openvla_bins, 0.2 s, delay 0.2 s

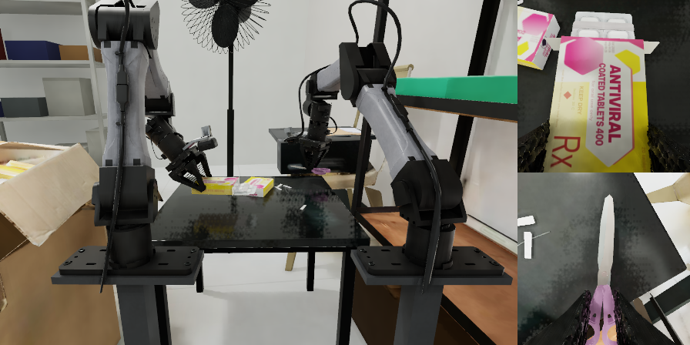R 165 -19 941, -11 94 32, 60 -20 78, 23. L -137 26 761, 64 76 13, -9 24 -97, 71. Camera 280, -1 -97 -26

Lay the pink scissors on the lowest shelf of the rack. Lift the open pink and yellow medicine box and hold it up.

127 129 128 128 128 128 48 129 129 128 128 128 128 179
